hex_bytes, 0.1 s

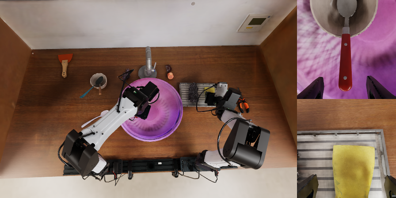R 382 849 359, 2 68 73, 100 1 -3, 68. L -43 764 223, -7 99 11, 95 10 -30, 46. Camera 915, 1 93 36, 100 -1 0

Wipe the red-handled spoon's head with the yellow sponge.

7D97FF83480D7FF7FD4907FF8038348067F5801830
